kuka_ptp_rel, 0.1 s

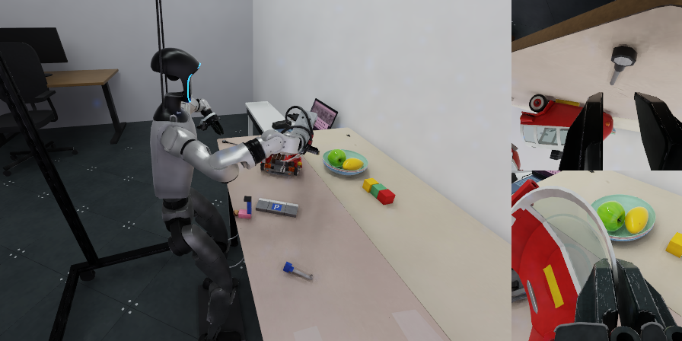R joints -69 -71 33 18 66 34 38, 406 -157 231, 66 65 -36, 69 -72 -5, 3. L joints -15 85 -45 68 105 14 91, 176 395 51, 46 -50 -74, 55 81 -21, 22. Camera 69 -845 587, 20 83 -53, 97 -23 0

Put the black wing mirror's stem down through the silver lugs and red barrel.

R: GRIP(0.0)
L: PTP_REL {A1 0.25, A2 0.05, A3 0.16, A4 -0.46, A5 -0.23, A6 0.06, A7 -0.29}
L: GRIP(22.9)
